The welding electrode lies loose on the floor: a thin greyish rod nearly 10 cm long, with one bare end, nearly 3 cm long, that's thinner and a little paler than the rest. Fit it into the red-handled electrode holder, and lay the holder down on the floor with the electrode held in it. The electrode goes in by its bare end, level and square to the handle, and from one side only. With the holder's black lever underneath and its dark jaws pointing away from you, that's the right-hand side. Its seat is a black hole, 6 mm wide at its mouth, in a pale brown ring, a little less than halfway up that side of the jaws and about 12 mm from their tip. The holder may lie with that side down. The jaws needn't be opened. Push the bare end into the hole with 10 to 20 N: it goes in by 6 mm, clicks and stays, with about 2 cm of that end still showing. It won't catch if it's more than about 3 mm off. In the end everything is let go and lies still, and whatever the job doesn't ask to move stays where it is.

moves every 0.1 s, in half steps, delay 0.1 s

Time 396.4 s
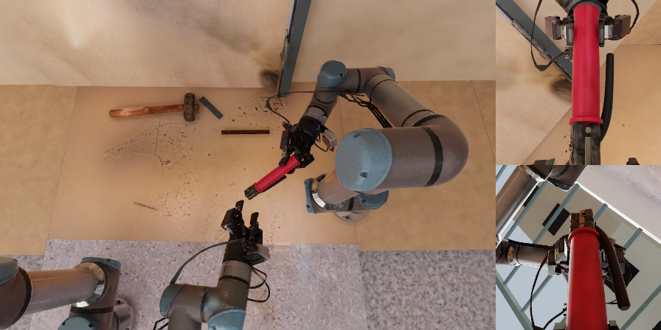C572 R529698306451482415563561451033 L502709281516545588564564456060

R497518497509498505490
R495538493520494511490
R493562490533490516490
R490588487546486526490
R486610487558482534490
R480630489570476542490
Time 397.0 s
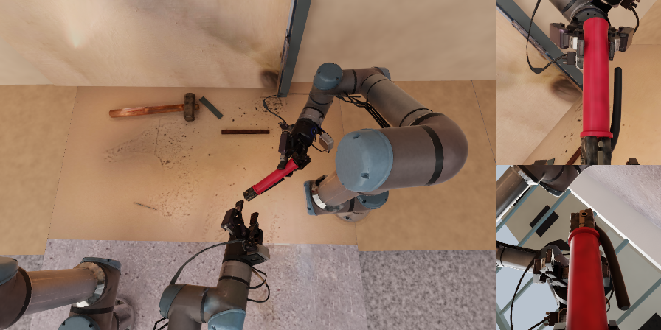C572 R528705305455490411560570462033 L502709281515545588563564456060

R475646493578470552490
R467656499584464560490
R459662506589458567490
R449662513592452574490
R439656519592448579490
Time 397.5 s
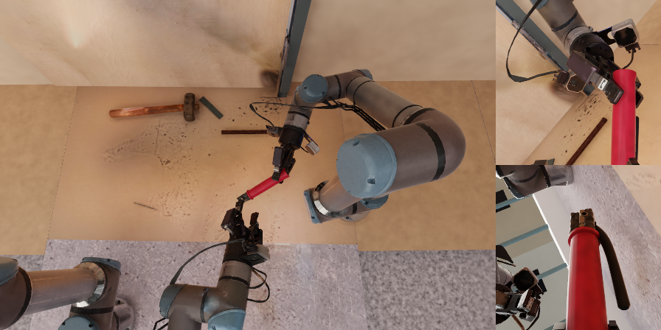C572 R524727304469518407540591504033 L502709281516545588564564456060

R428646526589444582490
R418634528587440583490
R412618528583438584490
R405602527578436582490
R403586521572438578490
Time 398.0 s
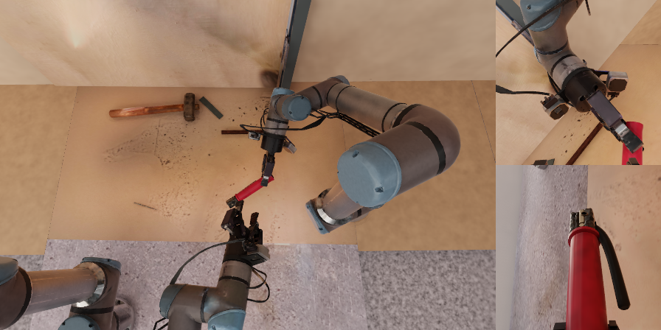C572 R514749307481550416493585552033 L502709281516545588563564456060

R403570517563440573490
R410554512556446565490
R419540508547452556490
R432528505538460545490
R451520501527470534490
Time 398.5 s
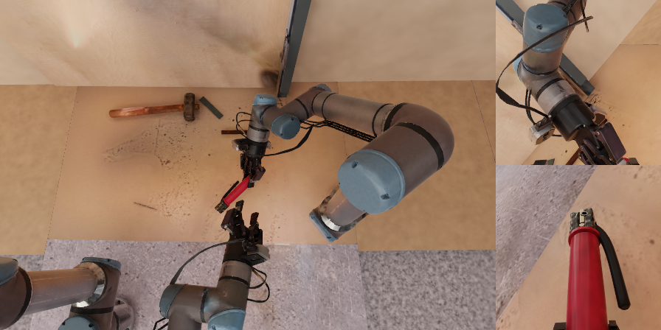C572 R501759310482569430448554567033 L502709281516545588563564456060

R467512499517482521490
R480506500510490513490
R488504498505494507490
R495502498
hold
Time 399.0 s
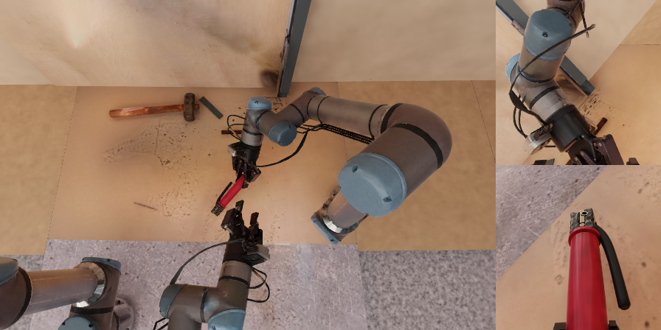C572 R496761310481573435436541565033 L502709281516545588563564456060

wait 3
R498516501
R498544501501500502490
R500558500503500503490
R500552500
R500538500
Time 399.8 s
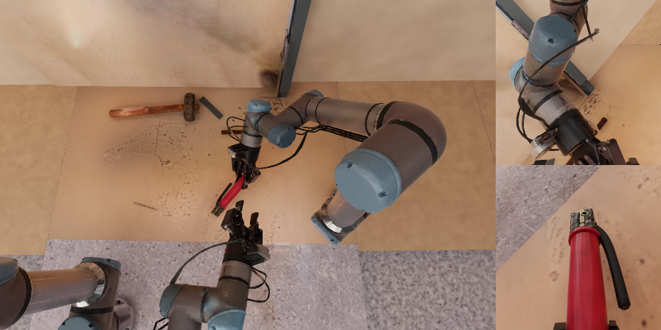C572 R495766310480574436435539565033 L502709281516545588563564456060

R500522500
R500510500
R500504500
hold
hold
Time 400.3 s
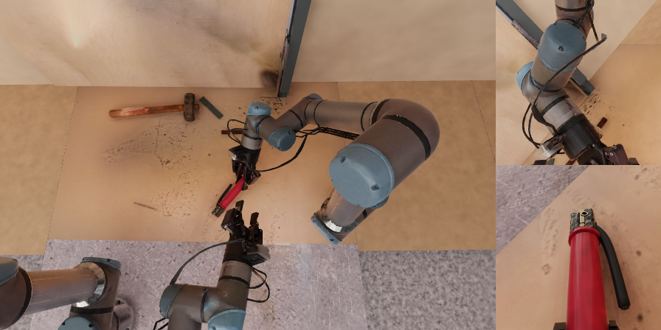C572 R495768310480574436435538565033 L502709281515545588563564456060

hold
L497502503499500503500
L489508511498498505500
L477518523495498513500
L461528536491498521500
L444542552488498529500
L425554564483500537500
L406564575477500544500
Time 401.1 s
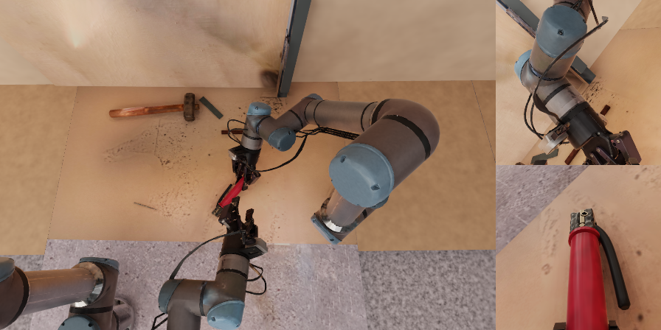C572 R495768310480574436435539565033 L497712286510550586558568454060

L387576582473502550500
L369584586469504554500
L354590585463506557500
L340596583457508557500
L326600577450512556500
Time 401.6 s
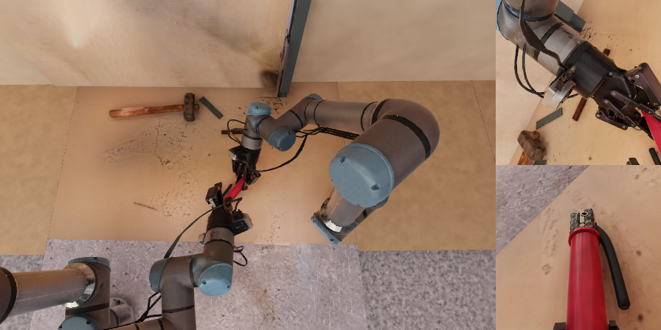C572 R495768310480574436435539565033 L479725299496563577537573442060

L316602569446514553500
L309602557443518550500
L305600543439520545500
L304596530436524540500
L307592516435526532500
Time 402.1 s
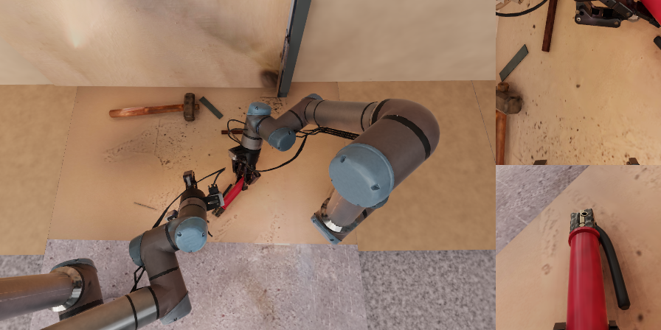C572 R495768310480574436435539565033 L451740308481580557513559421060

L311588504434528523500
L319582492435530516500
L329576481438530509500
L341568472442532501500
L353560466446532495500
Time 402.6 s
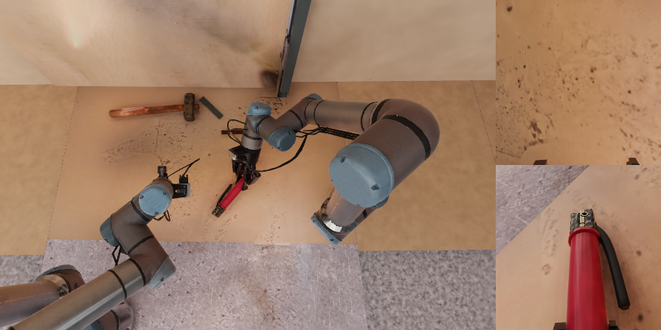C572 R495768310480574436435539565033 L423753308479593530495530405060

L364552462450530490500
L379544460457530486500
L392538459463528483500
L407532459468526481500
L421526462472524479500
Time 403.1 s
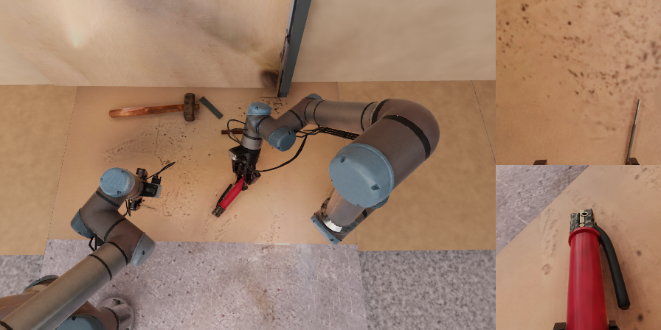C572 R495768310480574436435539565033 L404760303488599510481508402060

L433520465479520481500
L446516471481516482500
L457512475487514486500
L471508482491510489500
L482506488495506493500
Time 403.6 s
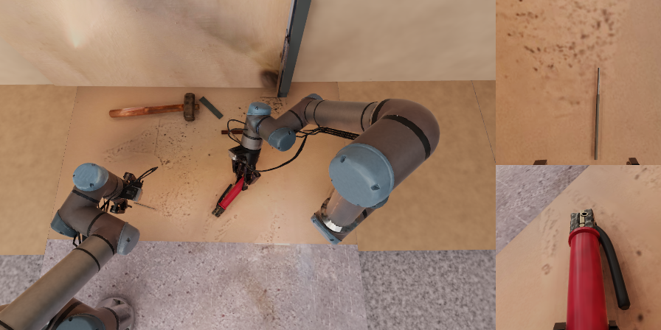C572 R495768310480574436435539565033 L395762298498600501472500404060

L488504492
L494502496
L497502497
hold
hold
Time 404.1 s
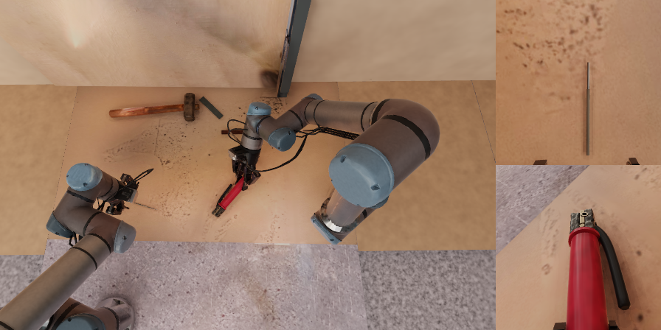C572 R495768310480574436435539565033 L394763297499600500471499404060

hold
L507510497500500500485
L513518495500500500485
L517522493500500500485
L517528493
L517530493500500500470
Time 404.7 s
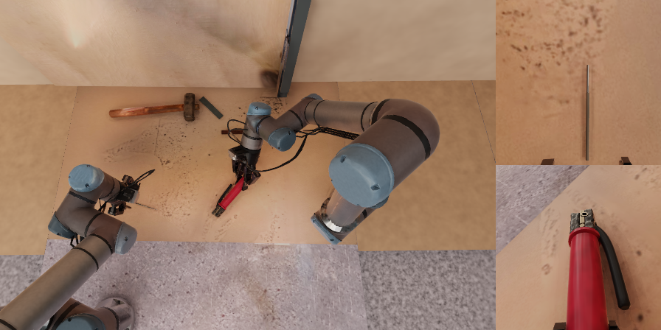C572 R495768310480574436435539565033 L395765297499600500471499404045

L515530494500500500474
L515530494500500500474
L513528495500500500474
L513526495500500500486
L511524495
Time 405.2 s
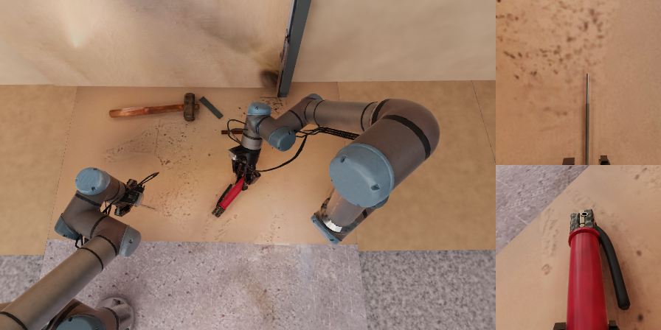C572 R495768310480574436435539565033 L397768296499600500471499404019

L511522495
L509520496
L507516497
L507514497500500500495
L506514498500500500495
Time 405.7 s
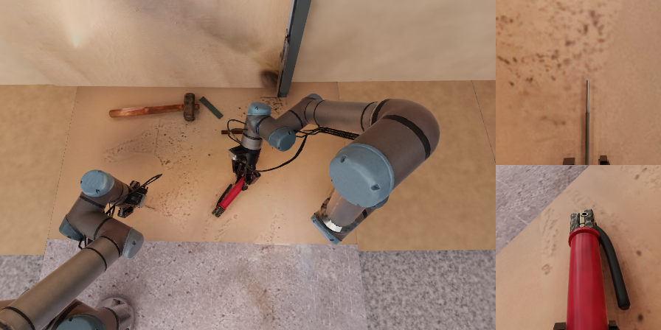C572 R495768310480574436435539565033 L398772295499600500471499404019

L504512498500500500495
L504512498
L504512498
L502510499
L502510499
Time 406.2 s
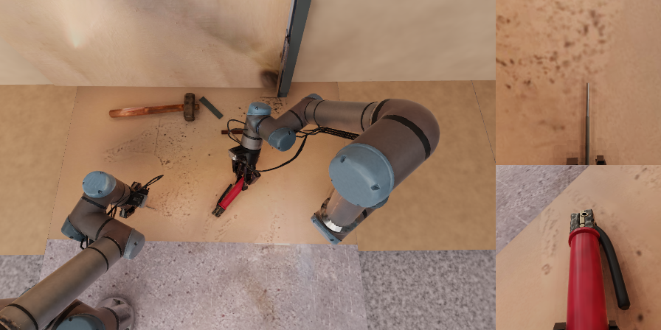C572 R495768310480574436435539565033 L399773295499600500471500404014

L502510499
L502508499
L502508499
L502506499
L502506499
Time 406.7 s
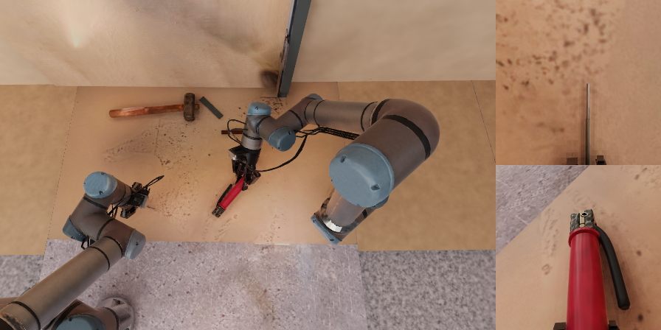C572 R495768310480574436435539565033 L399775295499600500471500404014

L502506499
L502506499
L502506499
L500504500
L500504500
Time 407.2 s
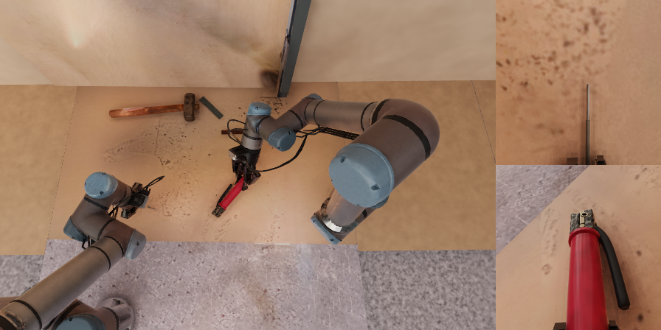C572 R495768310480574436435539565033 L399775295499600500471500404014

L500504500
L500504500
L500504500
L500504500
L500504500
hold
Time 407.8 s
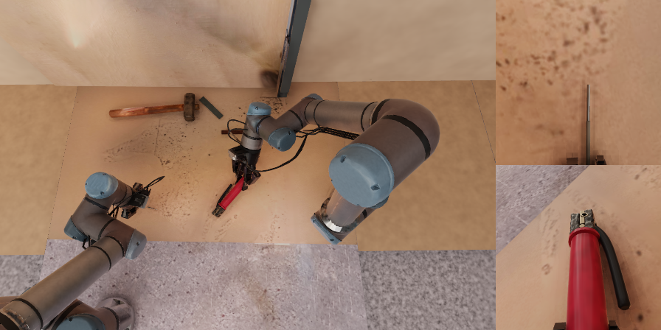C572 R495768310480574436435539565033 L399776295499600500471500404014

hold
hold
hold
hold
hold
hold
hold
hold
hold
hold
L500502500
hold
hold
hold
L500500500
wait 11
L500500500500500500486
L500500500500500500485
L500500500500500500485
hold
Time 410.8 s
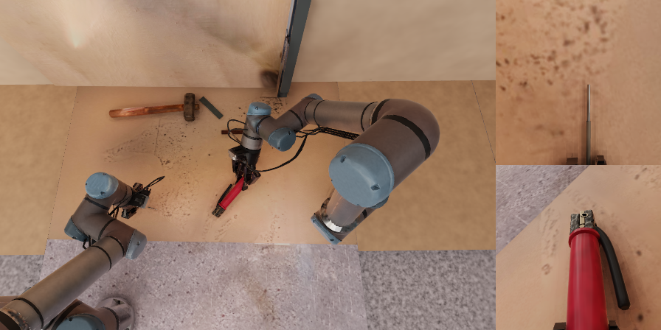C572 R495768310480574436435539565033 L399776295499600500471500404009

hold
hold
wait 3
L501492502
L501482502
L501470502
